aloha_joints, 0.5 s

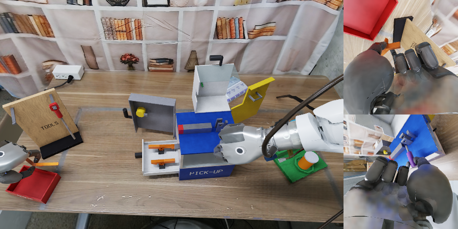R joints -14 -72 -35 -133 -74 58 0, 433 -91 242, 70 7 -71, 10 -100 -1, 13, tips -50 -146 234, -49 -168 234, -21 -135 138, -1 -137 134, 13 -143 127. L joints 82 64 -24 -70 65 -52 29, 435 527 106, 33 -1 -95, 94 -14 32, 7, tips -58 157 213, -59 175 214, -33 154 123, -15 157 118, 1 164 112. Camera 107 65 789, 63 0 -78, 0 -100 0
[1.439, 1.119, -0.423, -1.218, 1.127, -0.903, 0.512, 0.08, -0.058, 0.157, 0.213, -0.059, 0.175, 0.214, -0.033, 0.154, 0.123, -0.015, 0.157, 0.118, 0.001, 0.164, 0.112, -0.246, -1.262, -0.607, -2.328, -1.286, 1.010, 0.004, 0.13, -0.050, -0.146, 0.234, -0.049, -0.168, 0.234, -0.021, -0.135, 0.138, -0.001, -0.137, 0.134, 0.013, -0.143, 0.127]

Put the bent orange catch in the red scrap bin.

[1.417, 1.154, -0.394, -1.116, 1.194, -0.914, 0.605, 0.00, -0.058, 0.156, 0.213, -0.059, 0.176, 0.214, -0.033, 0.154, 0.123, -0.015, 0.157, 0.118, 0.001, 0.164, 0.112, -0.246, -1.262, -0.607, -2.328, -1.286, 1.010, 0.004, 0.00, -0.050, -0.145, 0.234, -0.049, -0.167, 0.234, -0.021, -0.135, 0.138, -0.001, -0.137, 0.134, 0.013, -0.143, 0.127]
